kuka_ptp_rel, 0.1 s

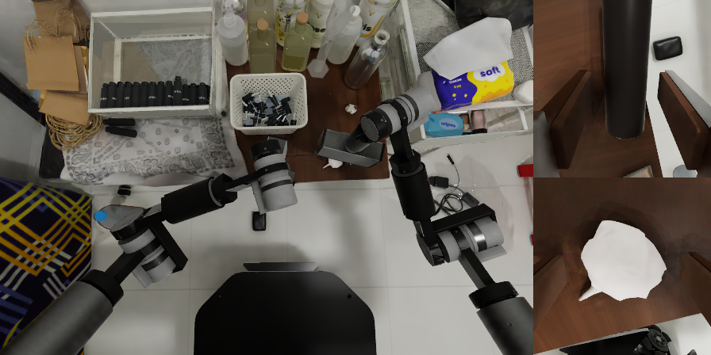R joints 147 -100 -112 -64 15 120 43, 580 -146 25, 0 -1 -100, -26 -97 0, 60. L joints -130 -108 154 -79 -33 106 31, 529 29 27, -2 -8 -100, -97 26 0, 35. Torso joints 203. Base. Camera 411 51 816, 15 0 -99, -1 -100 0

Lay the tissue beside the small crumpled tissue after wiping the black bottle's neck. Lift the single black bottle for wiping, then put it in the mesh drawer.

R: PTP_REL {A1 -0.18, A2 0.01, A3 -0.08, A4 0.03, A5 -0.03, A6 -0.28, A7 0.00}
R: GRIP(57.6)
L: PTP_REL {A1 0.19, A2 0.03, A3 0.14, A4 0.15, A5 0.17, A6 -0.35, A7 0.06}
L: GRIP(32.7)
